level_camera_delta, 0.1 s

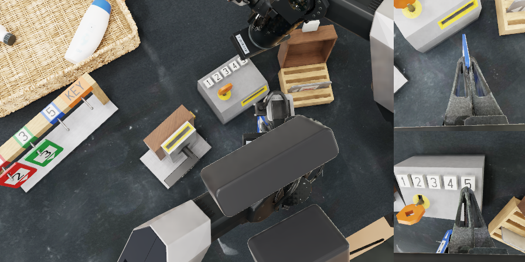R 101 715 315, -25 97 1, 85 22 48, 0. L 133 705 157, -4 75 66, 100 0 6, 4. Camera 817, 0 98 21, 100 0 0

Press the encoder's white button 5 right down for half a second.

R500500500500500500500 L485501492496487487496
